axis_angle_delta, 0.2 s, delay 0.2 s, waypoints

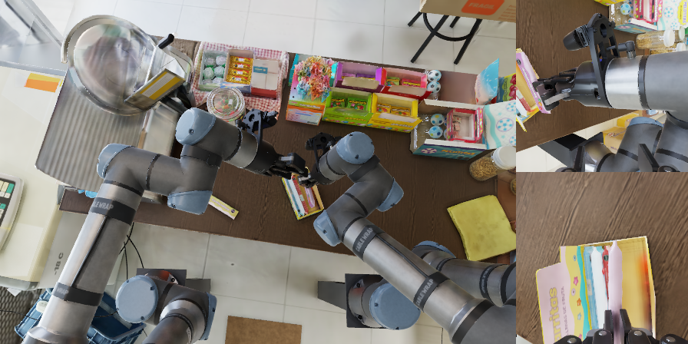R 344 -130 125, -4 24 -97, 26 -94 -24, 10. L 308 -68 361, -8 -70 -71, -8 -71 70, 50. Camera 66 6 1203, 28 2 -96, 3 -100 -1

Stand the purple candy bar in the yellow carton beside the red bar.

right position: -0.3 0.0 -3.0; rotation: -0.75 -0.11 0.65 9.1; gripper: 0.0
left position: 0.0 0.0 0.0; rotation: -0.38 0.74 -0.56 0.2; gripper: 5.1
